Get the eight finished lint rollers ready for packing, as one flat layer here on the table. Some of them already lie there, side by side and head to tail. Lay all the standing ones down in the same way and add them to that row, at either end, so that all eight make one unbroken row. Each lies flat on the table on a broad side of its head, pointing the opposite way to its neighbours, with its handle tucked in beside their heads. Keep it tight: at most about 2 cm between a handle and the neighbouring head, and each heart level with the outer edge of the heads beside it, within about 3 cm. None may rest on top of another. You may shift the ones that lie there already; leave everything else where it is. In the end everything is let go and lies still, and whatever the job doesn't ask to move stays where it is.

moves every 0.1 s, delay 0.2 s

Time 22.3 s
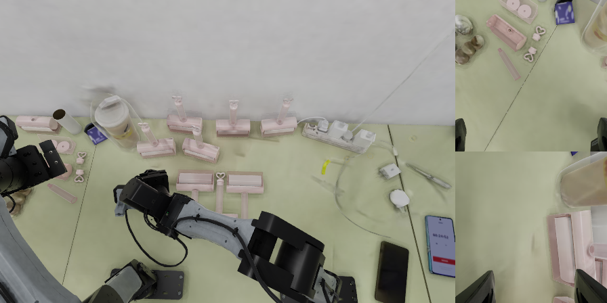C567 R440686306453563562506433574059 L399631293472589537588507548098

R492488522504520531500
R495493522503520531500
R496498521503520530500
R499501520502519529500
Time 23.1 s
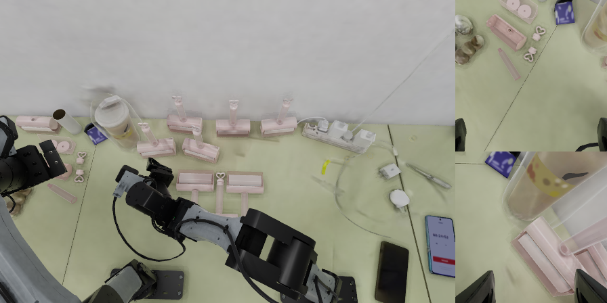C567 R438681315452540578555444562059 L399631293472589537588507548098

R507498516503519531500
R509499515503519531500
R510499513503518531500
R508500509503514524500
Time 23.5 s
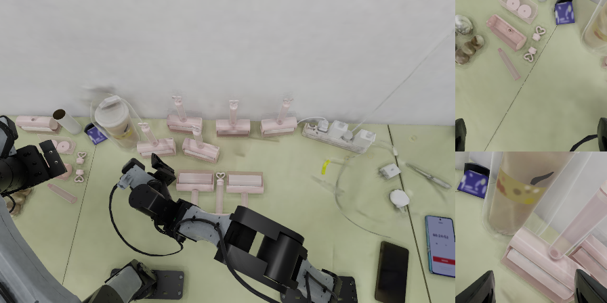C567 R439680320459526587578461549059 L399631293472589537588507548098

R509500508503513523500
R510499508503513524500
R509501508503512521500
R510502508503512522500
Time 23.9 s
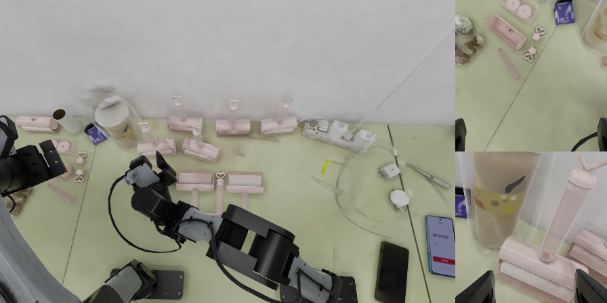C567 R441679322464519592588474540059 L399631293472589537588507548098

R510502508503512523500
R508499506504510520500
R505498504503507515500
R503496503503505511500
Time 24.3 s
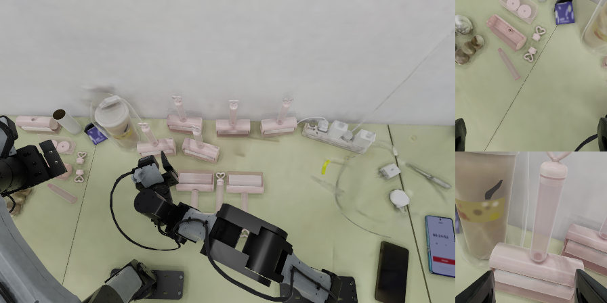C567 R444681323471514595594487531059 L399631293472589537588507548098

R501496502503504509500
R501497502503503508500
R501498502503502508500
R501500502502502506500
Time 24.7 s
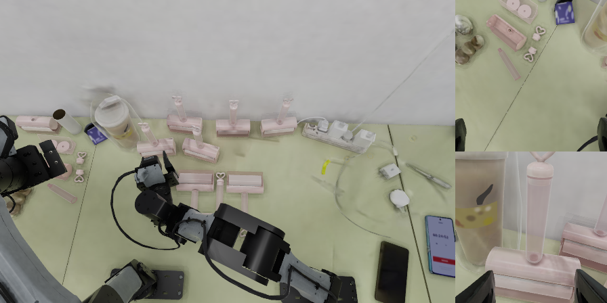C567 R444680324474511596596492527059 L399631293472589537588507548098

R501499502502501505500
R501497501502501503500
R500496501
R500497501
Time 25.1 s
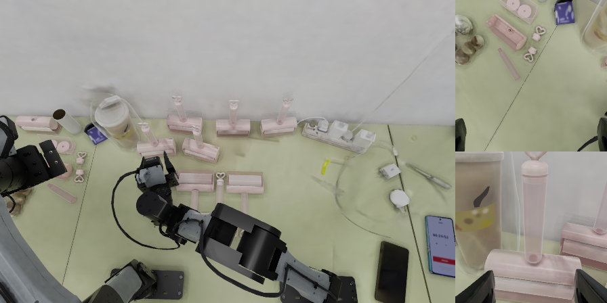C567 R445681324475509596597496525059 L399631293472589537588507548098

hold
hold
hold
R500502500
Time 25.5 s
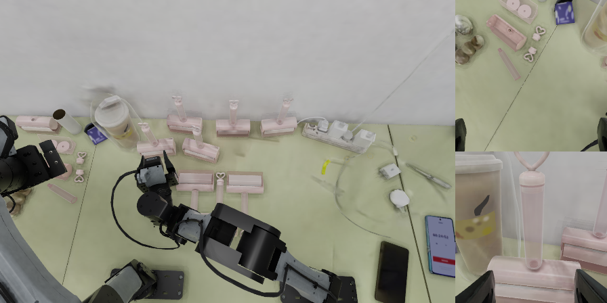C567 R445679324475507597597498525059 L399631293472589537588507548098

R498503507
R496503514
R494504522
R494505527
R495507530
R494508528498499497500
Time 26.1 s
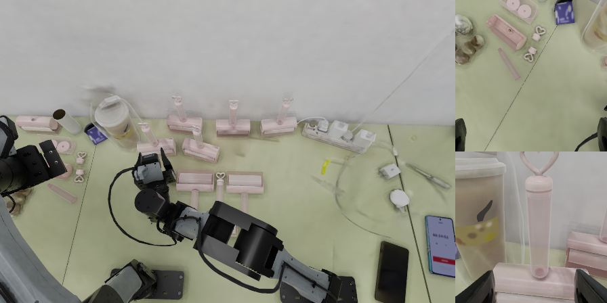C567 R442679329476505597597499524059 L399631293472589537588507548098

R492509522498498497500
R492509518498497497500
R493508513498497497500
R496508511498498497500
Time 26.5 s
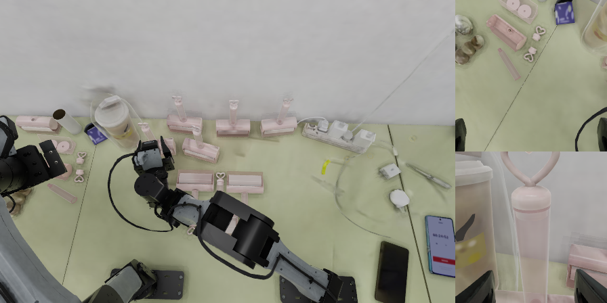C567 R441679336477505597597500523059 L399631293472589537588507548098

R497507508498498497500
R498506506498498497500
R499506503498498497489
R499505503499499497489
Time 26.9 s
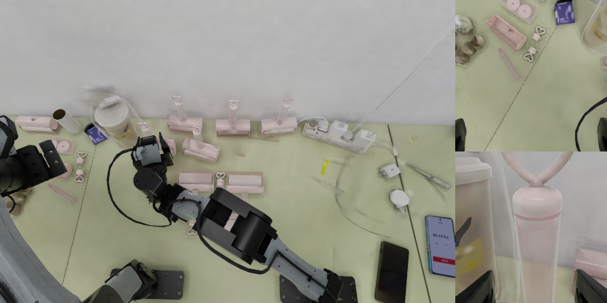C567 R440680339476505597597500524059 L399631293472589537588507548098

R500505502499499498493
R500505502
R501504502
R501504501
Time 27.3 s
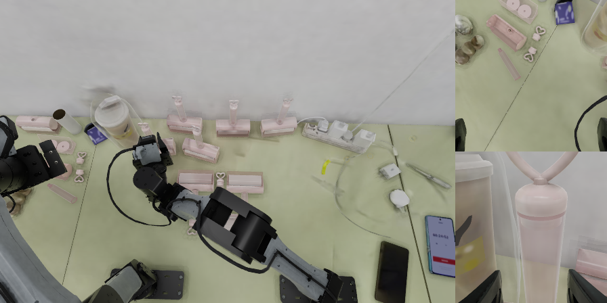C567 R439680340475506597597499525049 L399631293472589537588507548098

R501503501499500499460
R500502499500500499460
R500501499500500500471
R500501499500500500480
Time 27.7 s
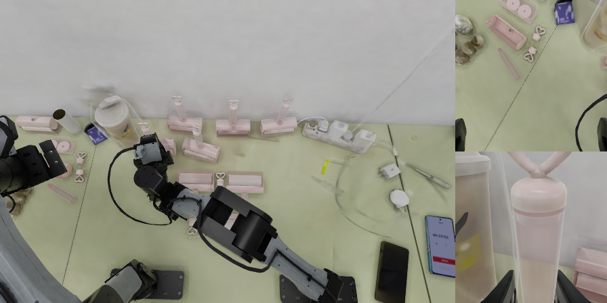C567 R440681340475507596597498525020 L399631293472589537588507548098

R500501499500500500480
R500501499500500500480
R502495498
R504489497
R509478494
R513467492
R512467493
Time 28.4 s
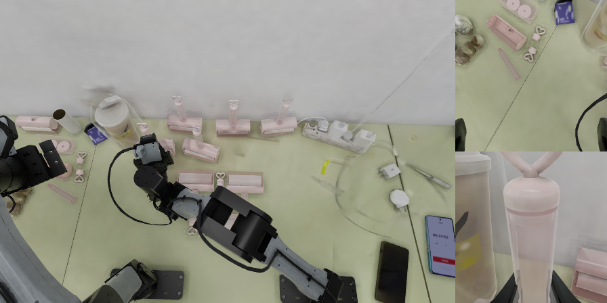C567 R440681340475507596597498526020 L399631293472589537588507548098

R506468496
R502471498502500503490
R502474498502500503490
R502473499502500504490
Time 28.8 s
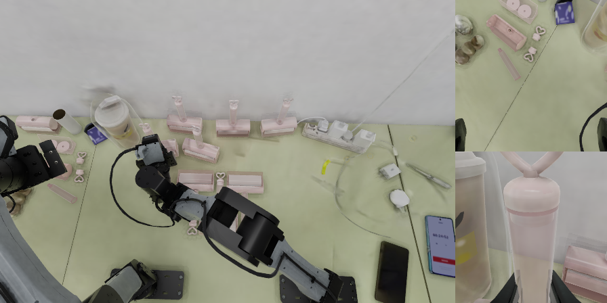C567 R442680339475510596597495526020 L399631293472589537588507548098

R502472499503500505490
R501472499503500505490
R500477499503500505490
R500487500502500503490
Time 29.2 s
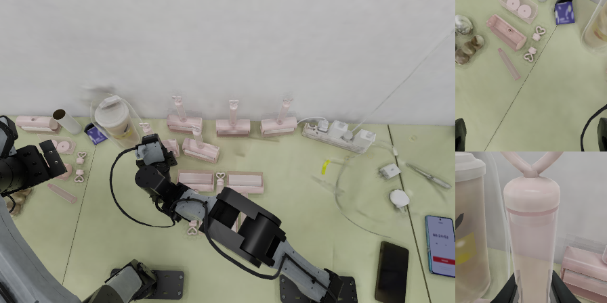C567 R443678338475510596597495526020 L399631293472589537588507548098

R501497500
R501503500
R500503500
hold
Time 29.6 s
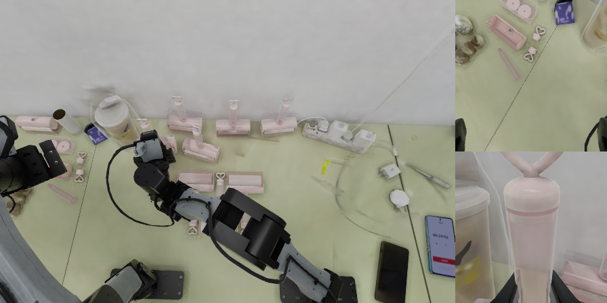C567 R443672338475507596597497526020 L399631293472589537588507548098

hold
R500502500
R500502500
R500503500
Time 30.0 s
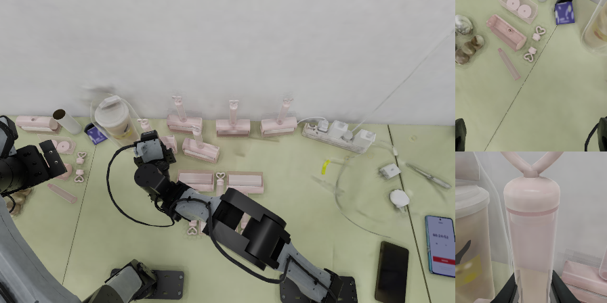C567 R443672338475507596597498526020 L399631293472589537588507548098

R500503500
R500503500
R495501492495500500490
R491499484491499500490
R487498476485498500490
R481489470482497502490
